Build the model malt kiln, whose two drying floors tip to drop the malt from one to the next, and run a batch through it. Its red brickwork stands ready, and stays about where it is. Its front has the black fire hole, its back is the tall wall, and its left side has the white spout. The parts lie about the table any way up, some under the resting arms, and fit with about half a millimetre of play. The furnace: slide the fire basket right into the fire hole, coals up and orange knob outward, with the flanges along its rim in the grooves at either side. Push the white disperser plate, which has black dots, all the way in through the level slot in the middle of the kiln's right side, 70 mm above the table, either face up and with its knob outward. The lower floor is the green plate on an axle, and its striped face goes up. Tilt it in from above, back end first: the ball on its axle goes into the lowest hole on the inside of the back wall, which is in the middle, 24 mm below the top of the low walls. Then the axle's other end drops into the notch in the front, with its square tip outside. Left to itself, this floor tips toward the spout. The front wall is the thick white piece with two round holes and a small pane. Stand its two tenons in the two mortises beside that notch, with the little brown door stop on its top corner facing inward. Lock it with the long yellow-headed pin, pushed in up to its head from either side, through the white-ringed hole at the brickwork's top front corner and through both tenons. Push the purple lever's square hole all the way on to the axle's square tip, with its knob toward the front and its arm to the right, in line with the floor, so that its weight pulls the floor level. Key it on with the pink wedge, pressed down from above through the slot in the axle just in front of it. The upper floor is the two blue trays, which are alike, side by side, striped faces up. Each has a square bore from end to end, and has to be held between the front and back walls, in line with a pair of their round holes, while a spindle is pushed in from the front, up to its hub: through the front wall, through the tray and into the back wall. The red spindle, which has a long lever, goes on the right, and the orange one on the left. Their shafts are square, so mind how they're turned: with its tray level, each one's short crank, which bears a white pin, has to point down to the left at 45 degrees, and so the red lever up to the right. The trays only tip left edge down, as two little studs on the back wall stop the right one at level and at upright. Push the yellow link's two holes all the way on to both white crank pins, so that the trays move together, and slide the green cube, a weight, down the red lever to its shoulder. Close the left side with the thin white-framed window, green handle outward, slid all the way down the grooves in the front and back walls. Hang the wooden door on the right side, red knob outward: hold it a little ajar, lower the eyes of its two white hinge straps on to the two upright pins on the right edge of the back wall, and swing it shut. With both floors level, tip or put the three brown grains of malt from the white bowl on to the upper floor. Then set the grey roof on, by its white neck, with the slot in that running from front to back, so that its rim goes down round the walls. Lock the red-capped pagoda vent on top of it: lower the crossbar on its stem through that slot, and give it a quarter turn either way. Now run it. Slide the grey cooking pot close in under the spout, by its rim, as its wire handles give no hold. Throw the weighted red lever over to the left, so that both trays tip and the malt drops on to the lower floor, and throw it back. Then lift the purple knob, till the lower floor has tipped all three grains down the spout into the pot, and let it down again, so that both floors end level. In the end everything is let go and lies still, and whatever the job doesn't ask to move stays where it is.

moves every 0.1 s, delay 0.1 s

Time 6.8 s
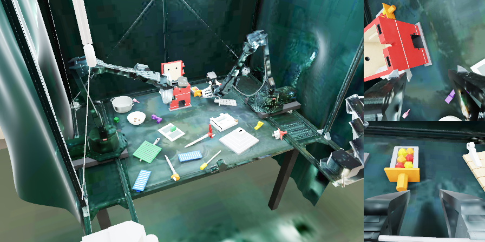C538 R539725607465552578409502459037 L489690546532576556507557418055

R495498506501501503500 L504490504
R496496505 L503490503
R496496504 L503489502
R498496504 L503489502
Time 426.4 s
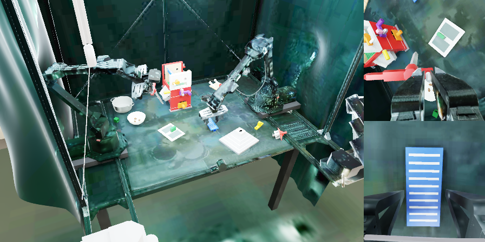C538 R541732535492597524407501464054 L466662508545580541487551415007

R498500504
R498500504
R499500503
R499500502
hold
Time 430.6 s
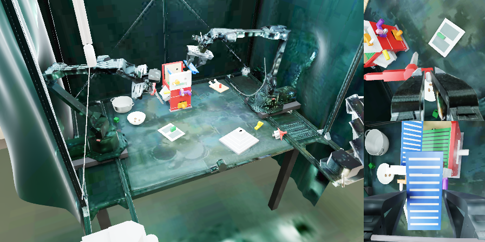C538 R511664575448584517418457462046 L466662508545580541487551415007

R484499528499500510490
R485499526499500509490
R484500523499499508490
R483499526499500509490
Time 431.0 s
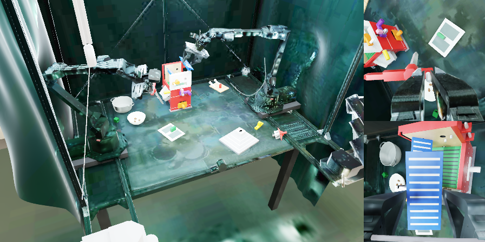C538 R505663584439578515424448462046 L466662508545580541487551415007

R486500525500501507490
R488498519500501507490
R493499511500500504490
R493501507500500503490
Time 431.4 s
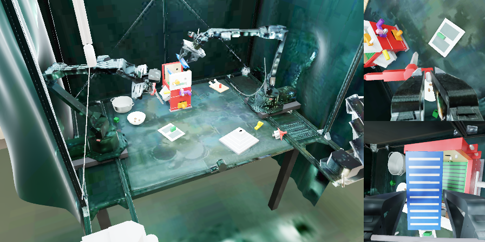C538 R501663591434574515427442463046 L466662508545580541487551415007

R492504505
R491504504
R491502505500500503490
R491499505500500504490
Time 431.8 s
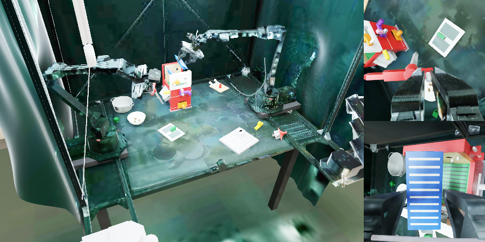C538 R499666591434574514427442463046 L466662508545580541487551415007

R491499506500500504490
R492500505
R494498505
R496496505
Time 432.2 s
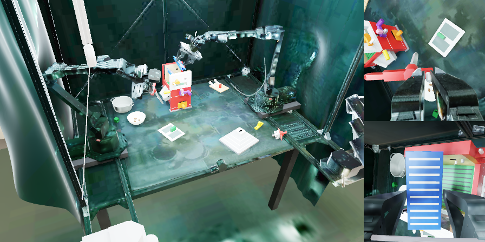C538 R497668591433573514428441463046 L466662508545580541487551415007

R497494505
R497493504
R497493504
R497493504
R498494503
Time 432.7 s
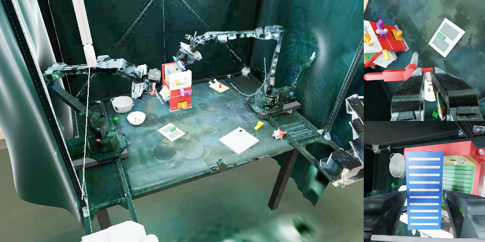C538 R497668592432572514429440463046 L466662508545580541487551415007

R499495502
R499496501
R499497500
R500497500
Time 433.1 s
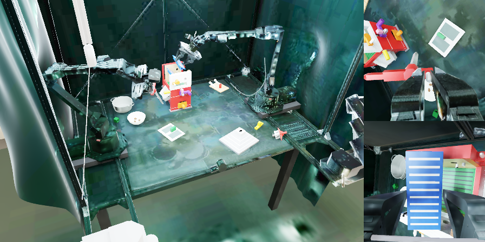C538 R496667592432572514429440463046 L466662508545580541487551415007

hold
hold
R500502500
R501504500
R501507500
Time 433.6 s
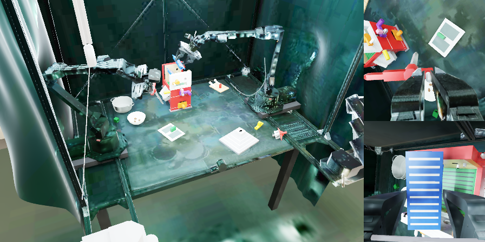C538 R496666592431571514430439463046 L466662508545580541487551415007

R502510499499500500490
R504513499
R504514499498499499490
R504512499
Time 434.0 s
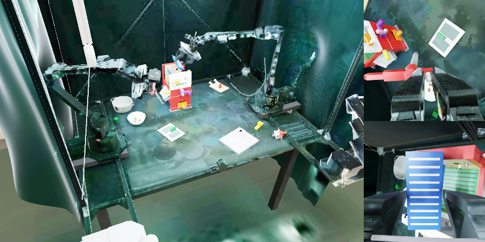C538 R495668592430570513431438463046 L466662508545580541487551415007

R504511500
R504511499
R504511498
R504510498
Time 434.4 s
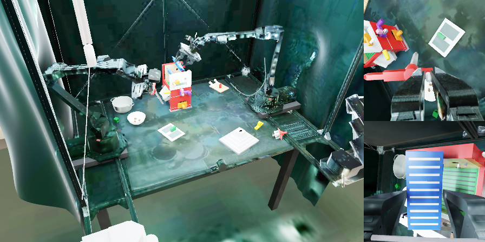C538 R496669592429570512431437463046 L466662508545580541487551415007

R504509497
R505509496499500497490
R505509495498500497490
R504510495495500496490
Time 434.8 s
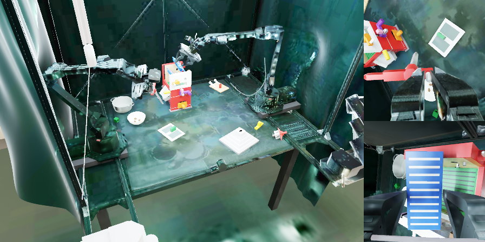C538 R496669592430570512431437464046 L466662508545580541487551415007

R504510496491500495490
R503510498489500494490
R501508501489500495490
R500509500494500494490
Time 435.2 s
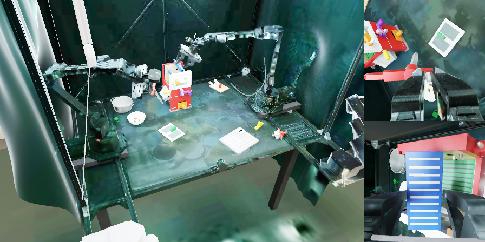C538 R497671591434575504428437470046 L466662508545580541487551415007

R500509499498500493490
R500510499501500492490
R500510499502500492490
R500511498503500492490
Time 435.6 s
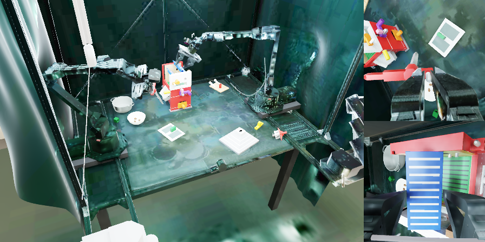C538 R497673592439579504423443471046 L466662508545580541487551415007

R500500500500500500490
R500500500500500500490
hold
R503502501
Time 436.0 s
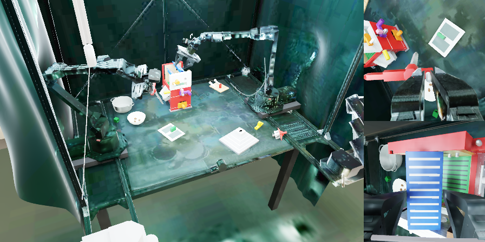C538 R496674591441580504423444470046 L466662508545580541487551415007

R502501500
R502501501
R502503500501501498490
R503506500501501496490
R502507499501500495490
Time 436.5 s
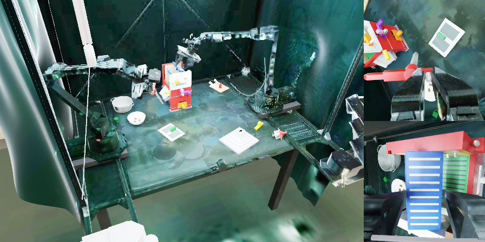C538 R497674592442581505422446470046 L466662508545580541487551415007

R501508498501500494490
R500508498502500493490
R500508499503500491490
R500507499503500490490
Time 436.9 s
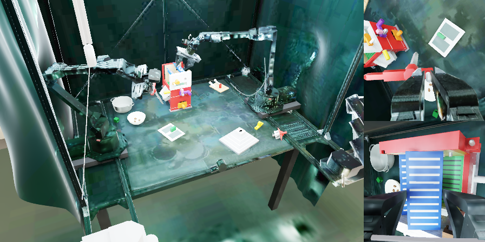C538 R497676592448585507418452469046 L466662508545580541487551415007

R500506499503500490490
R500506499504501489490
R500507499504501489490
R501507499504500489490
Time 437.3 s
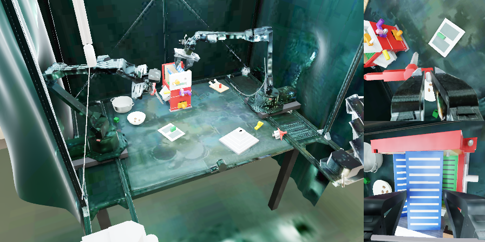C538 R497678592459591511413464467046 L466662508545580541487551415007

R500506499504500490490
R500506499504500490490
R500505499504500490490
R501505500504501490490
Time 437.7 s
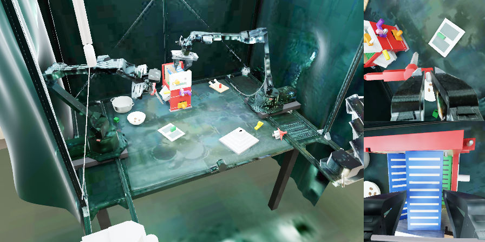C538 R497679592470594515409476465046 L466662508545580541487551415007

R501505500504501489490
R502504500504501489490
R504504500504501490490
R505503501504500490490
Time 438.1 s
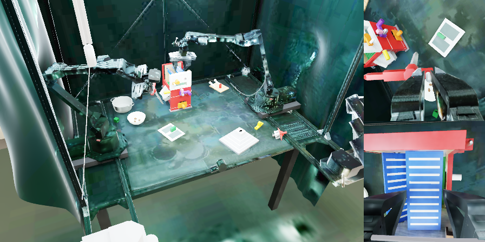C538 R498680592481596519407489465046 L466662508545580541487551415007

R505503501504500490490
R505502501505500490490
R505502501505500490490
R504503501503500493490
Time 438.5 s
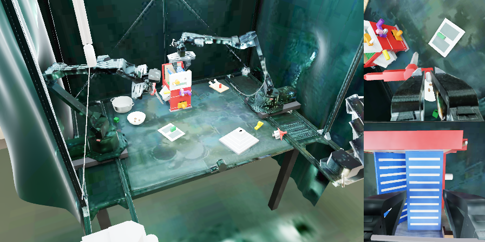C538 R499681592492597523406501465046 L466662508545580541487551415007

R503505500502500496490
R502505500
R501505500
R502505500
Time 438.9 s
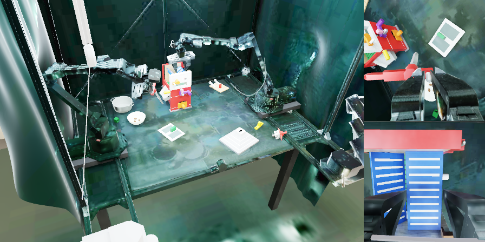C538 R499682593494597524406503465046 L466662508545580541487551415007

R502505500
R503505500
R503505500
R503505500
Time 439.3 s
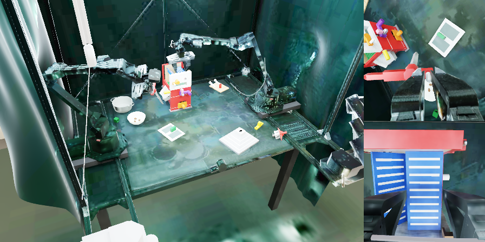C538 R499682593494597524407503464046 L466662508545580541487551415007

R502504500
R502503500
R501501500
hold
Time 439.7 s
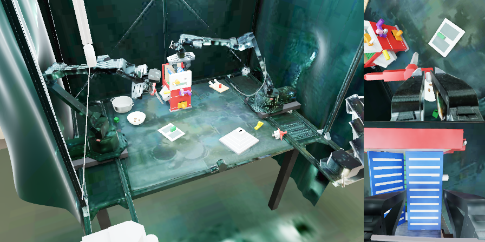C538 R499683593495597525407505464046 L466662508545580541487551415007

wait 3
L505502501503499503493
L510505504505498506493
L519509506509498510493
L526511508512497512493
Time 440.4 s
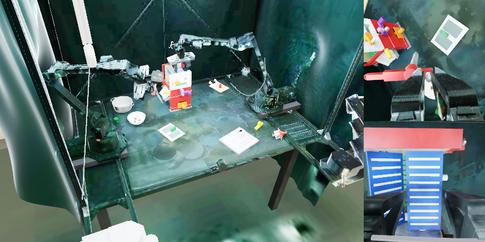C538 R500683593496597525407505465046 L469664509538580546485555418007

L529514509514497515493
L530514509515497515493
L531513509515497515493
L531512510515497515493
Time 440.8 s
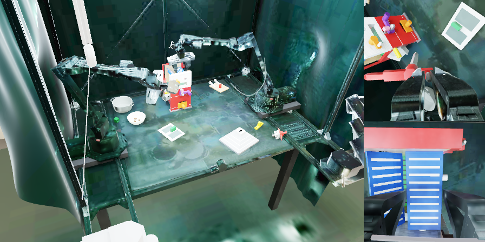C538 R500683593496597525407505465046 L480670513521577561476564427007

L531511510515497514493
L531511510515497514493
L530511510516497514493
L530510510516497514493
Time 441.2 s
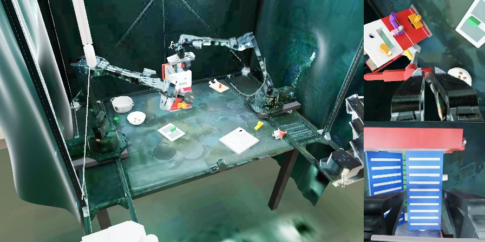C538 R500683593496597525407505465046 L491675517504567574465571439007

L531509511516498513493
L531508511517498513493
L530508512517498513493
L530507512517497513493
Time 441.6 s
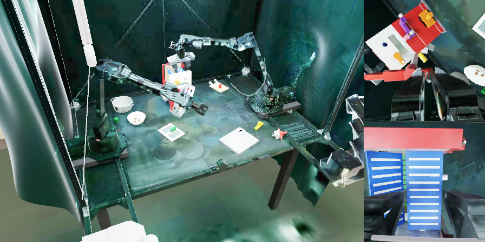C538 R500683593496597525407505465046 L503681520492551586452573452007

L530507513518497512493
L529506514517497512493
L519500510512498507493
L515497510511498505493
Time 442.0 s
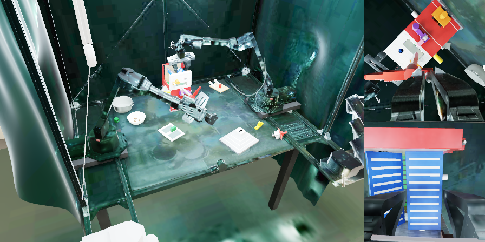C538 R500683593496597525407505465046 L514686523484532593440572465007

L515497509510499505493
L514497510510499505493
L510495509508498503493
L504492510505498501493
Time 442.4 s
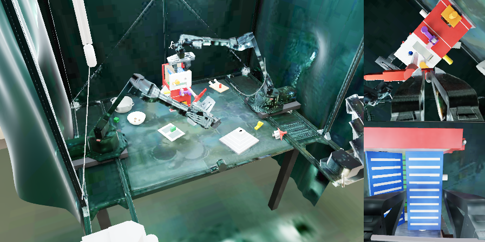C538 R500683593496597525407505465046 L519689526481521596434570472007

L499490511504499499493
L497489512503499498493
L496490511
L495492511502499499493
